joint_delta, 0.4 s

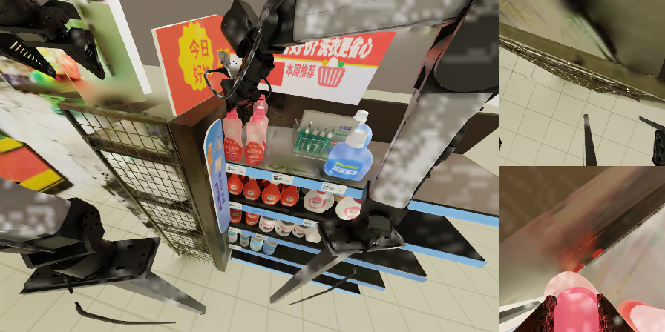R joints 47 102 94 -43 10 11, 348 18 209, 55 33 -77, 52 -85 1, 26. L joints 11 78 99 -85 5 10, 275 354 303, 46 1 -89, 0 -100 -1, 94. Camera -126 27 367, 75 -13 -65, -12 -99 6

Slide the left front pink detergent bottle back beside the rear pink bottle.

R489532619419494489493
